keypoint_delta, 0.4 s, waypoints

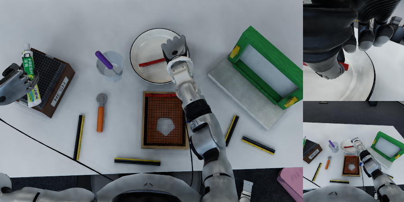R 62 913 377, 2 99 11, 28 10 -95, 7, tips 9 -82 132, 6 -102 132, 13 -74 87, 27 -78 83, 40 -81 75. L -333 778 278, -15 59 80, 98 -3 21, 54, tips -9 62 136, -10 131 133, 5 79 82, 19 82 79, 34 82 75. Camera 947, 0 97 25, 100 0 0

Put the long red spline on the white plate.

R500498500497498513505501484t499503502i500496502 L500500500504500501495501499t500501500
